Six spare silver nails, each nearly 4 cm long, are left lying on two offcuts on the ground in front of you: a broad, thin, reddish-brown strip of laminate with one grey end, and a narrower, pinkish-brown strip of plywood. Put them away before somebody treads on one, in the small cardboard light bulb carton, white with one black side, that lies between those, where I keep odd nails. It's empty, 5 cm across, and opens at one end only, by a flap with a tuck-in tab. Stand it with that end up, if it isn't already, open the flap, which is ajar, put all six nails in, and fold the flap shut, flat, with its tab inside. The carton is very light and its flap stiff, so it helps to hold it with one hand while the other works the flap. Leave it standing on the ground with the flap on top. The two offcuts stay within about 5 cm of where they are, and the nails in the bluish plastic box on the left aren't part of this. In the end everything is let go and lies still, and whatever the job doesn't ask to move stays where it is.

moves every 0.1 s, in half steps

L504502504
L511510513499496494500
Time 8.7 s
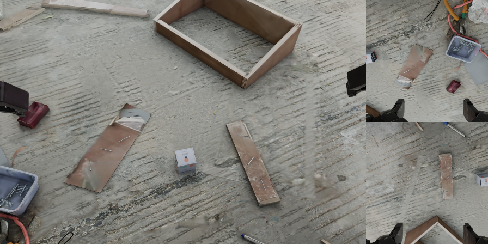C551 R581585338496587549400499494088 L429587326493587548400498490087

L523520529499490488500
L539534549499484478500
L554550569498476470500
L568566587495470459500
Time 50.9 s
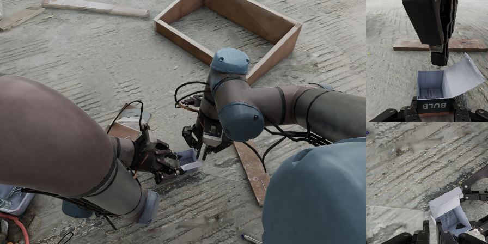C551 R518675360485598490402487514013 L502686360576561520525500403047

R706538448520458484500
R709538434520456482500
R698538425516456482500
R679534420514460482500
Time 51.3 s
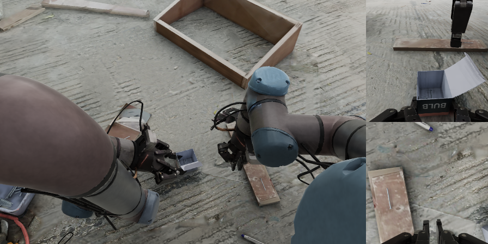C551 R543679353493600497400493495013 L502686360576561520525500403047

R648530425510466483500
R608522438506474487500
R569516458503482490500
R539510474501490494500
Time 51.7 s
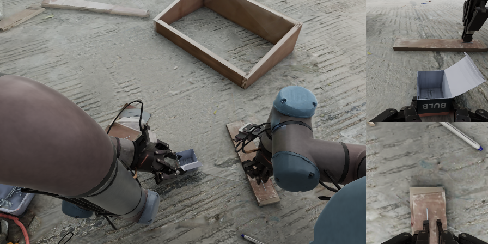C551 R557682346499600500401499483013 L502686360576561520525500403047

R520506486
R509502493
R505502495
R502500496
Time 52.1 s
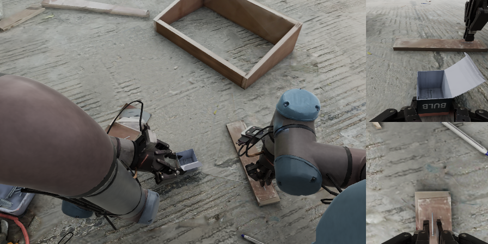C551 R559682345500600500402500482013 L502686360576561520525500403047

hold
hold
R500508500500498500500
R498514500
R498516500500496500500
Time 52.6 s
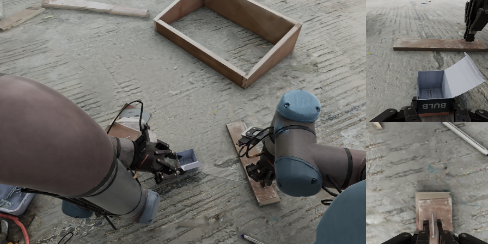C551 R559683344500600500402500481013 L502686360576561520525500403047

R498518498
R498514500
R498512500
R498508500
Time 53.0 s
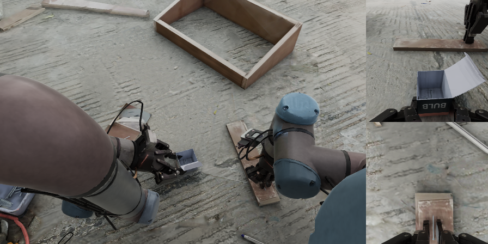C551 R559685344500600500402500480013 L502686360576561520525500403047

R498506500500500500487
R498504500500500500487
R498502500500500500487
hold
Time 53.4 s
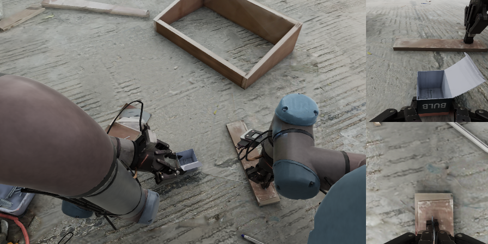C551 R559685344500600500402500480003 L502686360576561520525500403047

hold
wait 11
R500488500
R500476500
R500464500
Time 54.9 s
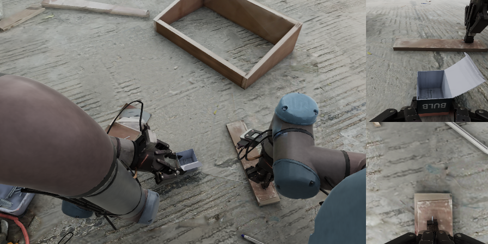C551 R559684344500600500402500480002 L502686360576561520525500403047

R500456500
R500464500
R500476500
R500486500
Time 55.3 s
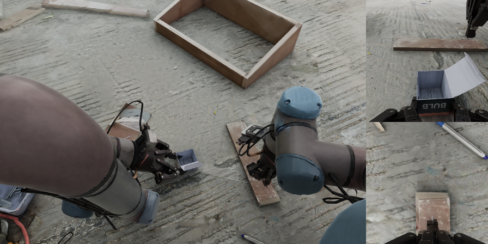C551 R559680344500600500402500480002 L502686360576561520525500403047

R500492502
R502496502
hold
R493498505500502502498
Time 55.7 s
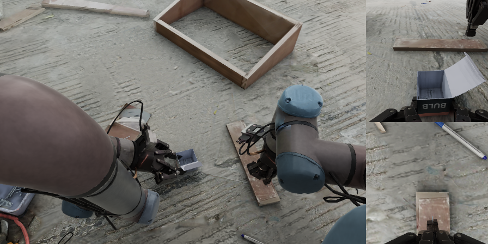C551 R559679344500600500402500480002 L502686360576561520525500403047

R474494517500506504498
R443490536497512508498
R405484553495520511498
R369478567490528515498
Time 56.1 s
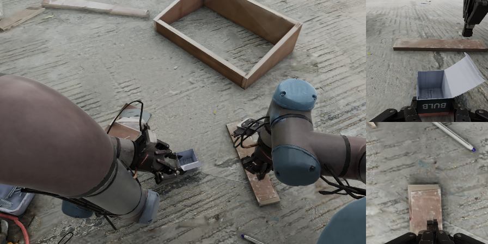C551 R553678348498600499401497484002 L502686360576561520525500403047

R336474573486534516498
R310470572482538518498
R293470566480540518498
R288472554478540516498
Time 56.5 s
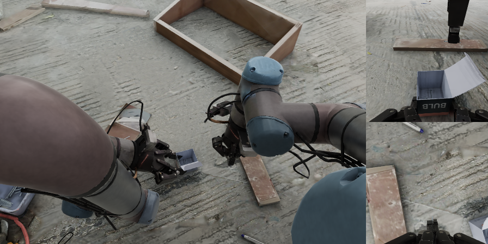C551 R532674357490599494401490500002 L502686360576561520525500403047

R298474541478536514498
R324478526479530510498
R363484514483524506498
R409492507488516503498
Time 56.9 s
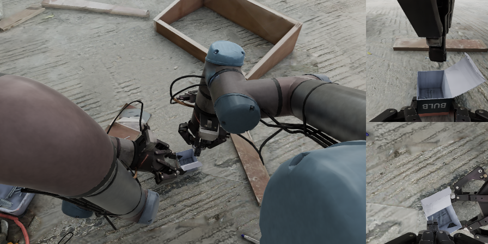C551 R511671361484598487402486514002 L502686360576561520525500403047

R445496502492508501498
R472500501496504502498
R486502498
R494504499
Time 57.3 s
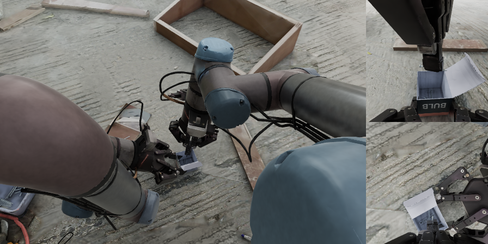C551 R506670362483597486403485517002 L502686360576561520525500403047

R496504500
hold
hold
hold
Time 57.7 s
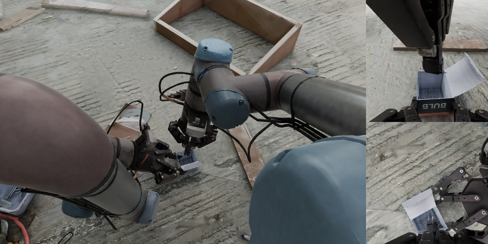C551 R505671362483597485403485517002 L502686360576561520525500403047

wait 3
R502512498
R500524498
R500534496
R500542496
R498546496
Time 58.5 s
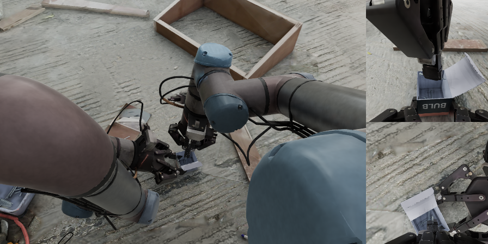C551 R505674361482597485403485517002 L502686360576561520525500403047

R498550496
R498550496
R498540496
R498528498500500500514
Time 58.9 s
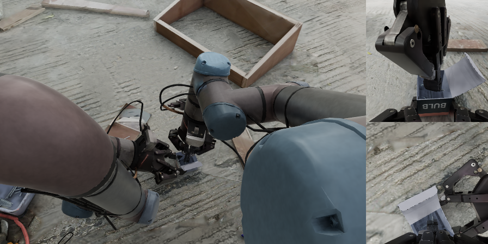C551 R505680361483597485403485517002 L502686360576561520525500403047

R500516498500500500505
R500508498500500500505
R500504498500500500505
R502492500
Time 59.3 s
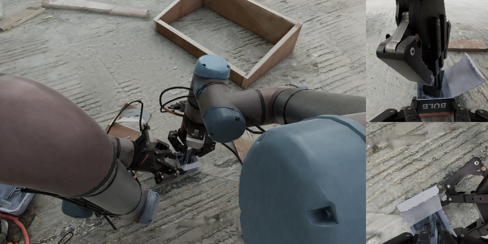C551 R505681361483597486403485517008 L502686360576561520525500403047

R504482502
R504470502500500500505
R504458504500500500505
R502452502500500500505
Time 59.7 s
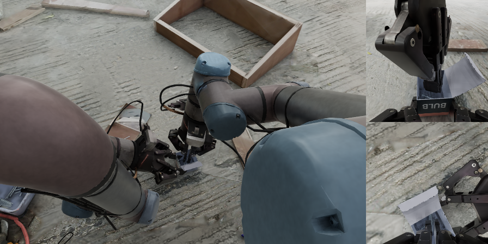C551 R505679361483597485403485517008 L502686360576561520525500403047

R502448502500500500505
R502446502
R502456502
R502456502500500500540
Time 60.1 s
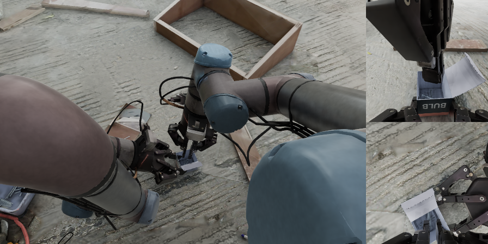C551 R505673361483597485403485517012 L502686360576561520525500403047

R502456502500500500540
R500456502500500500540
R500466502500500500540
R500476502500500500540
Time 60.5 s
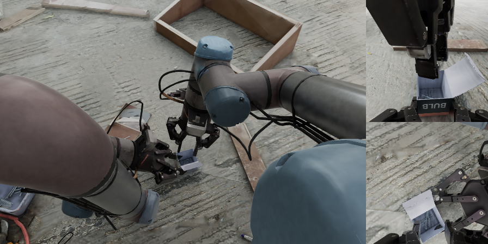C551 R505669361483597485403485517046 L502686360576561520525500403047

R500484500502500500531
R500490500502500500518
R500492500502500500518
R500496500500500500510
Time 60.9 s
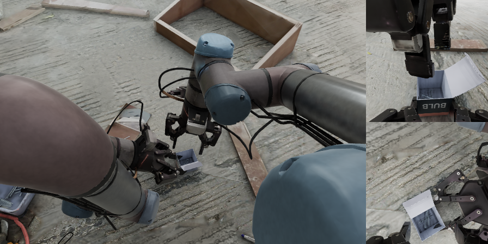C551 R505667361483597485403485517069 L502686360576561520525500403047

R502498500
hold
hold
R504506500496508502500
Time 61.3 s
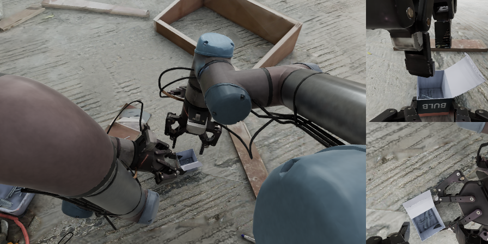C551 R505667361483597485403485517070 L502686360576561520525500403047

R512520497485530510500
R523538497467560520500
R535554496446592532500
R544560499429618540500
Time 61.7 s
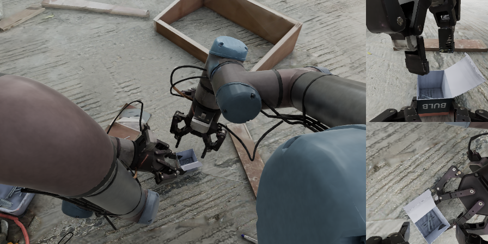C551 R508671361472594479410482539070 L502686360576561520525500403047

R551554510416634546500
R554540520412638548500
R551526528418626545500
R543516529433600536500
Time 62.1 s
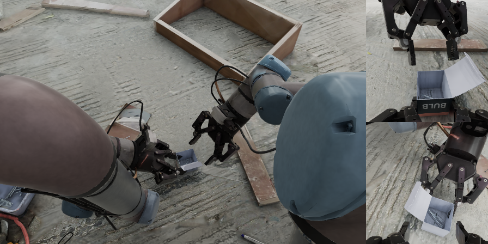C551 R514676363441577474448490585070 L502686360576561520525500403047

R530508522455566525500
R518506514472540515500
R509504507485520508500
R504504502493510505500
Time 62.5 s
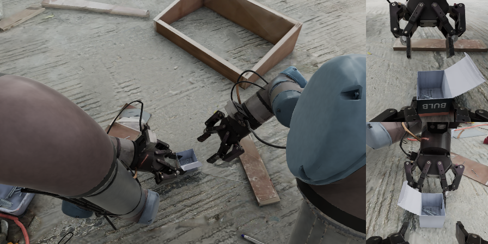C551 R517676365430568477468499595070 L502686360576561520525500403047

R502504500496504502500
hold
hold
hold
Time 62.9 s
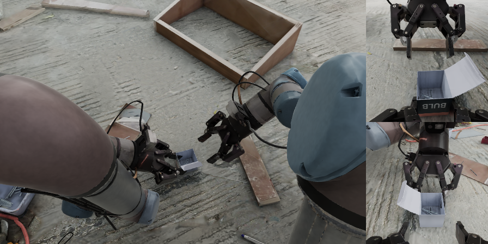C551 R517677365429567477470501595070 L502686360576561520525500403047

hold
hold
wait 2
R492506497 L500500500500500500517
R485514494 L500500500500500500517
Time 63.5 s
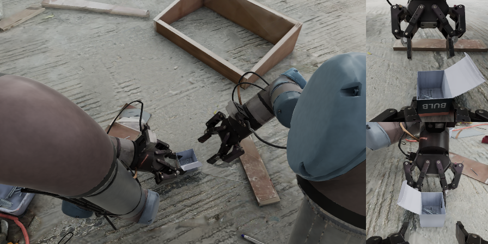C551 R517677365430567477470501595070 L502686360576561520525500403047

R477520493 L496496500500500500517
R471526491 L492494497500500500517
R467530490 L484486496
R467530488 L477480493
